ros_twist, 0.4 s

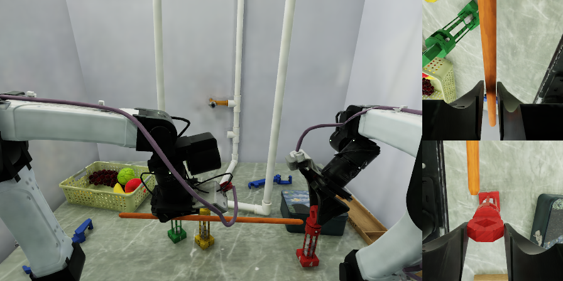R 151 -252 161, 0 56 -83, 100 2 2, 37. L 128 108 164, 37 -5 -93, -93 -1 -37, 12. Camera -321 -11 520, 94 3 -35, 3 -100 0

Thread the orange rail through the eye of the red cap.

right_twist: {linear: {x: -0.002, y: 0.003, z: 0.001}, angular: {x: 0.01, y: 0.00, z: 0.00}}
right_gripper: {position: 0.000}
left_twist: {linear: {x: -0.003, y: 0.004, z: -0.010}, angular: {x: 0.02, y: -0.01, z: 0.00}}
left_gripper: {position: 0.000}
